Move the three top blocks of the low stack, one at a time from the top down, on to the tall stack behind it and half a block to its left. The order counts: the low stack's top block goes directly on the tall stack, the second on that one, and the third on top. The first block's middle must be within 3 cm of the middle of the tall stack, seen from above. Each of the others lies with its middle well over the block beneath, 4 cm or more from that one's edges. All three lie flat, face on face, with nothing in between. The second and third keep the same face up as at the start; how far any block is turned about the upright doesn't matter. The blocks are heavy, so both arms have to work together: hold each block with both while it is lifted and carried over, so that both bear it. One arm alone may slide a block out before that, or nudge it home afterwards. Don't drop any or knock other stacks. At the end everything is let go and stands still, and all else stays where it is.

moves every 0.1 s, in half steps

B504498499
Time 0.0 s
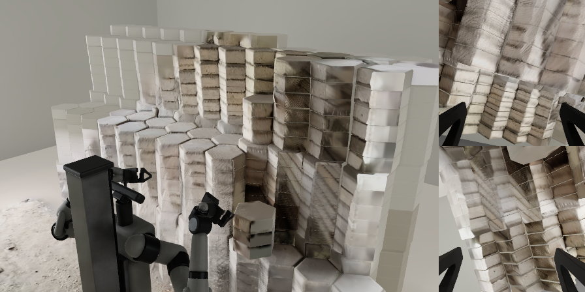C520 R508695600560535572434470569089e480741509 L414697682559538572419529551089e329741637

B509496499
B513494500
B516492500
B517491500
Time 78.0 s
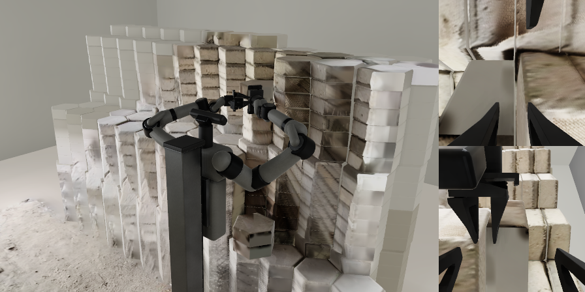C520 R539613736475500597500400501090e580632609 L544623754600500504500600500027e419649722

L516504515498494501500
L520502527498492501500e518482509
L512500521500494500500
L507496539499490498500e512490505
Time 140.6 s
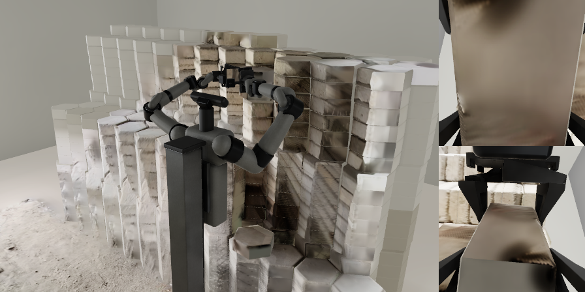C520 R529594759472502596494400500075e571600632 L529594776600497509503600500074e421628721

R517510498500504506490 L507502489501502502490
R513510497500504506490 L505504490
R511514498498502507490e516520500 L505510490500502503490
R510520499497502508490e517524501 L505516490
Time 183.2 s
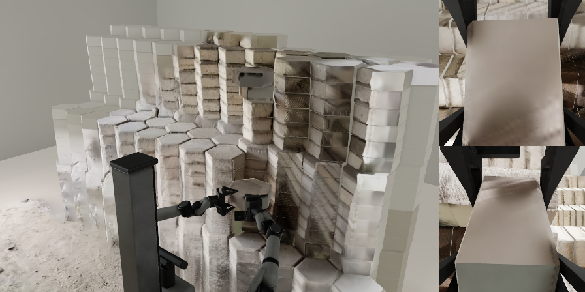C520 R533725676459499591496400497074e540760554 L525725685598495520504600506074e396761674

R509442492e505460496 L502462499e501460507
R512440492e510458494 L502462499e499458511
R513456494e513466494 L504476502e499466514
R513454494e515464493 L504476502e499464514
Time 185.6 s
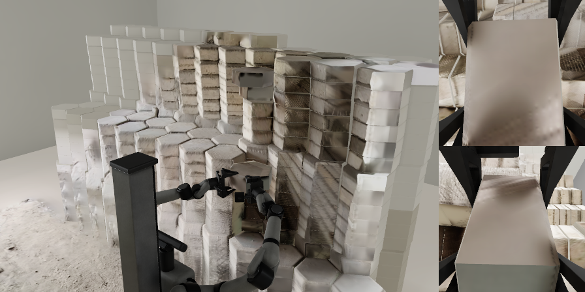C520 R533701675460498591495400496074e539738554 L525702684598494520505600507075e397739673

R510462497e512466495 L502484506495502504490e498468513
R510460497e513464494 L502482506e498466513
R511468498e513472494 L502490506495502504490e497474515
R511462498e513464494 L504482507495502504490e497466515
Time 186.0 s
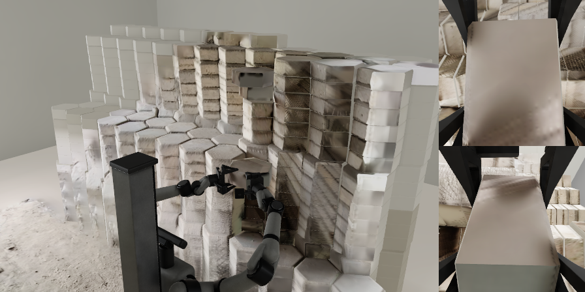C520 R533697675460498591496400496074e539734554 L525698684598494520505600507075e397735673

R511470498e513474494 L504492507495502504490e497476515
R513462497e515466493 L502482506e499468517
R512466495e516472491 L504486505e499472517
R512472495e516478491 L504492505e499478517
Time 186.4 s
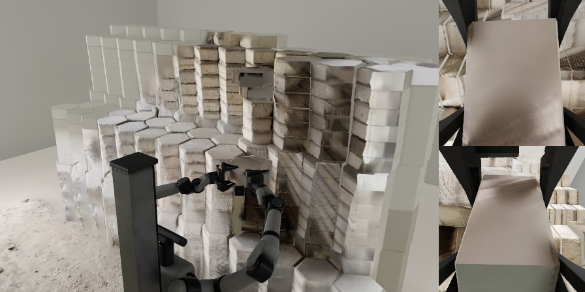C520 R533694675460499591495400496074e538730555 L524695684598494520505600507075e397732673

R512468495e516474491 L504488505e499472517
R513472497e518476493 L504492505495502504490e499476517
R512462495e515466493 L504482505e497466515
R512468495e515474493 L504490505e497474515
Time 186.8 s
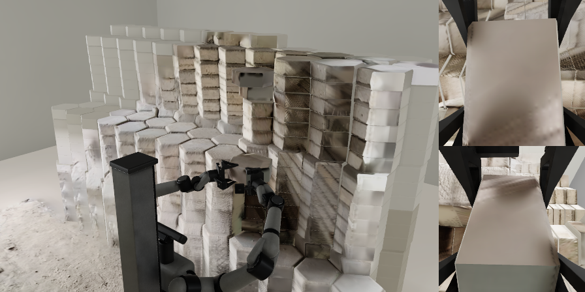C520 R533692675460499591495400496074e539728555 L525692684598494520505600507075e397729673

R512460495e516466491 L504482505e497466515
R512466495e515472493 L502488506495502504490e497470515
R510462497e515466493 L502482506495504504490e497466515
R511470498e515472493 L504490507495504504490e499474517
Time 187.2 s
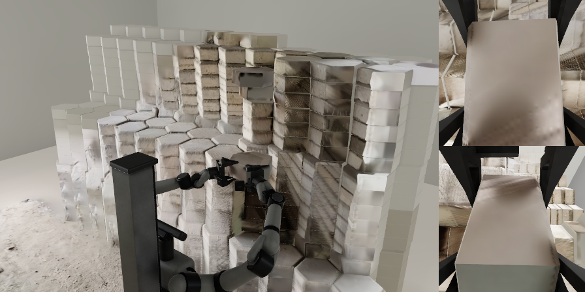C520 R533688675460498591495400496074e539724555 L525688684598494520505600507075e397726673

R511474498e515478493 L504496507495502504490e499480517
R510468497e515474493 L502490506e499474517
R510472497e515476493 L502492506e497478515
R512460495e515466493 L502482506e499466514
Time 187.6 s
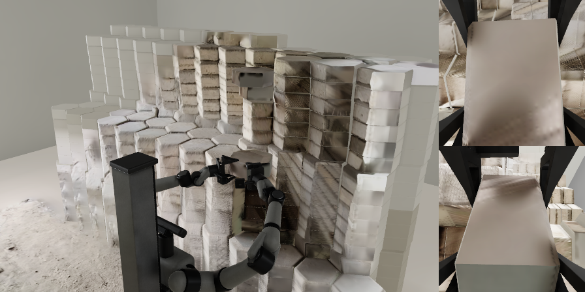C520 R533685675460499591496400496074e539721555 L525686684598494520505600507075e397723673

R510454494e512460492 L501474504e498462513
R510462497e512468492 L502482506e498468513
R510460497e513466494 L502480506e498466513
R511470498e513472494 L504490507495502504490e497474515
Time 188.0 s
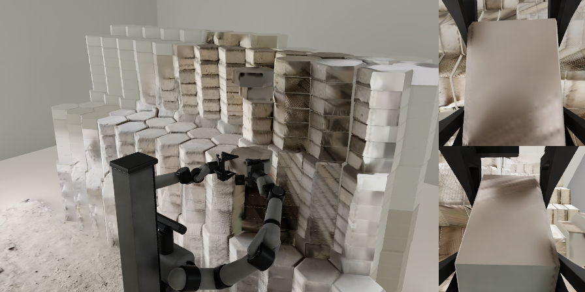C520 R533681675459498591495400496074e539717554 L525681684598494520505600507075e397719673

R511462498e513464494 L504482507495502504490e497466515
R511470498e513474494 L504490507495502504490e497476515
R510462497e515466493 L504482507e499468517
R513466497e518472493 L502488506e499472517
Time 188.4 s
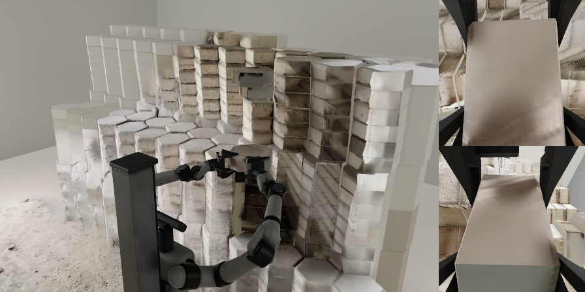C520 R533678675460499591495400496074e538714555 L525678684598494520505600507075e397716673

R510472497e518478493 L502492506e499478517
R512468495e516474491 L504488505e499472517
R512472495e516476491 L504492507495502504490e499476517
R512462495e515466493 L502482506495502504490e497466515
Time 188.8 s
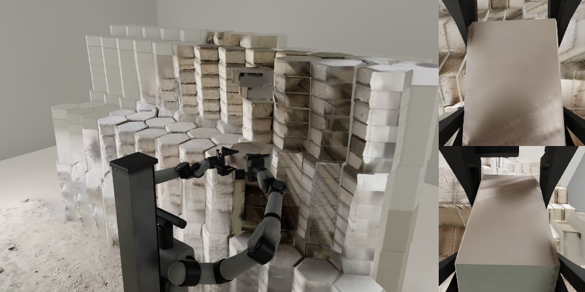C520 R533675675460499591495400496074e539711555 L525675684598494520505600507075e397713673

R510468497e515474493 L502490506e497474515
R510462497e513466494 L502482506e499466514
R510456497e513462494 L502478506e498462513
R510464497e510468494 L502484506e498468513
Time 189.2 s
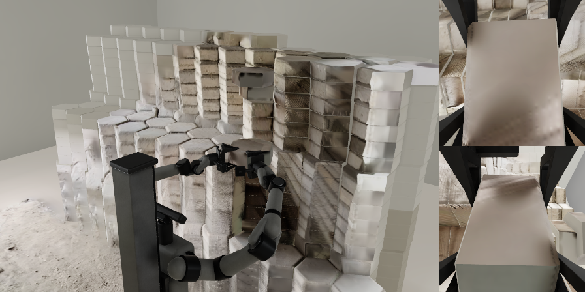C520 R533671675460498591496400496074e539707554 L525671684598494520505600507075e397708673

R510460497e510464494 L502480506e498466513
R511468498e513472494 L504490507e499474514
R511460498e513464494 L504482507e499466514
R510456497e513460494 L504476507e499462514
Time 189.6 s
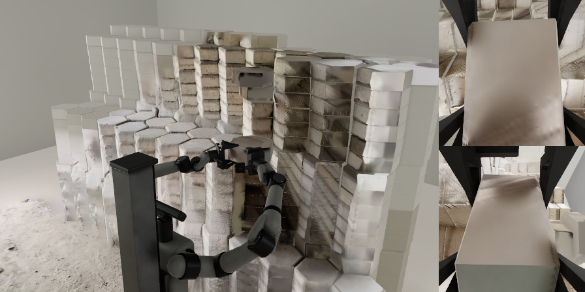C520 R533667675460499591496400497074e539703554 L525667684598494520505600507075e396705673

R511462498e513466494 L502482506e497468515
R512468495e515476493 L502488506e499476517
R512464495e515472493 L502486506e499472517
R512468495e515476493 L502488506e499476517
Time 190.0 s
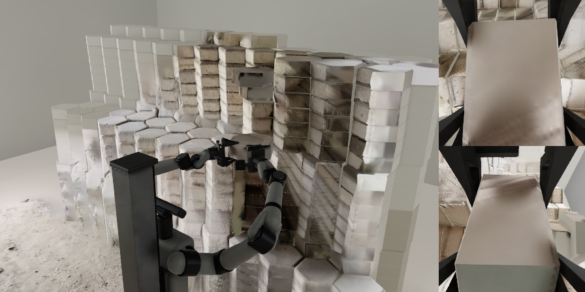C520 R533664675460499591496400497074e539700555 L525665684598494520505600507075e396702673

R510458494e515466493 L504478505e499466514
R510466494e512474492 L503486503e499474514
R512458495e515466493 L502480506e497466515
R510466497e513472494 L502486506e499472514
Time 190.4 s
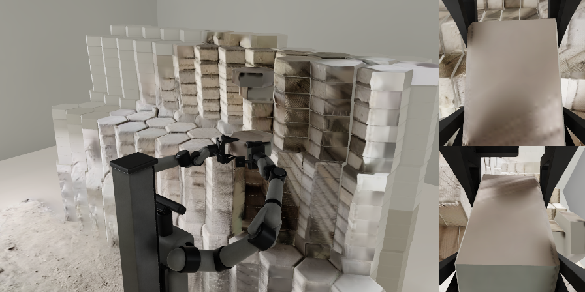C520 R533660675460498591496400496074e539696554 L525660684598494520505600507075e397698673

R510462497e513466494 L502482506e499468514
R511468498e515472493 L504488507e499474517
R510460497e513464494 L504480507e497464515
R510468497e513474494 L502490506e499474514
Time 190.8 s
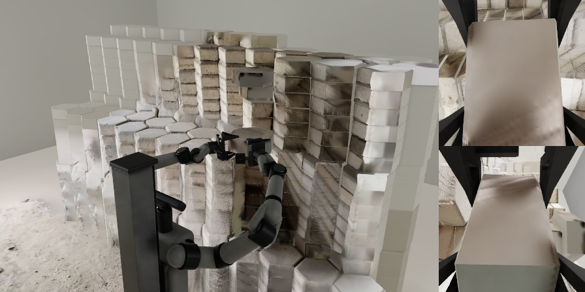C520 R533656675460498592496400496074e539692555 L525657684598494520505600507075e397694673

R510462497e513466494 L502482506e499466514
R510456497e513462494 L502476506e498462513
R510464497e510466494 L504484507495502504490e498468513
R510460497e510464494 L502480506e498468513
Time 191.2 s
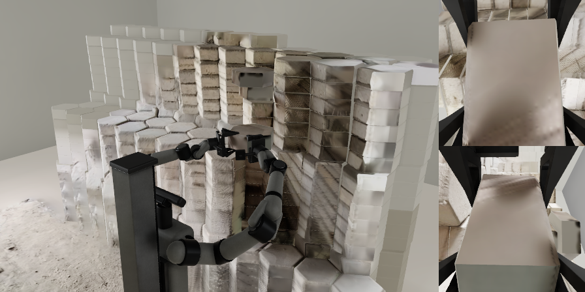C520 R533652675460498591496400496074e539688554 L525652684598494520505600507075e397690673

R511468498e513472494 L504488507e499474514
R510460497e513466494 L504482507e499466514
R510456497e513462494 L504476507e499462514
R511462498e513466494 L502482506e497468515
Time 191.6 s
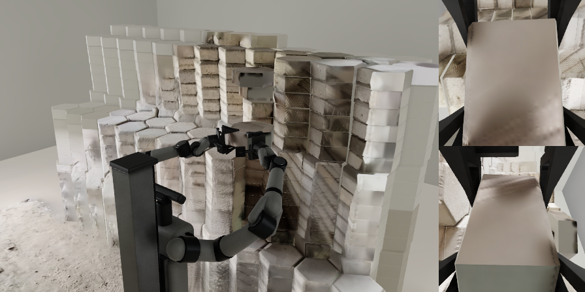C520 R533648675460499591496400497074e539685554 L525649684598494520505600507075e396686673

R510468497e515474493 L502488506e497476515
R510464497e515472493 L502484506e497472515
R510468497e515474493 L502488506e497476515
R510458497e513464494 L502478506e499466514
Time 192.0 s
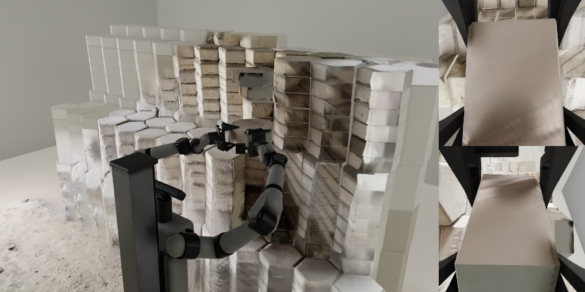C520 R533646675460499592496400497074e539682555 L525646684598494520505600507075e397683673

R509466495e513474494 L502488506e499474514
R510460497e515466493 L502480506e497466515
R512466495e515470493 L502486506e499472514
R510462497e513466494 L502482506e499468514
